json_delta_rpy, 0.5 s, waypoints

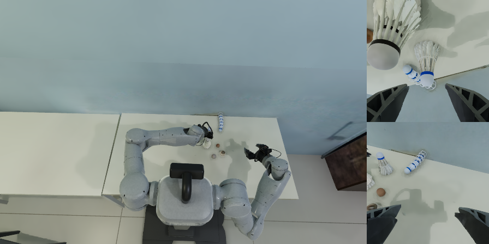R 362 -415 133, 76 28 -58, 36 -93 2, 79. L 492 -142 103, 57 -40 -71, 57 82 -1, 50. Camera -156 17 1245, 52 1 -85, 5 -100 2

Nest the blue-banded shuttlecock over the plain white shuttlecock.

{"left": {"position": {"x": 2.3, "y": -0.5, "z": -3.5}, "rotation": {"roll": 0.0, "pitch": 0.2, "yaw": -0.2}, "grip": 0.63}}
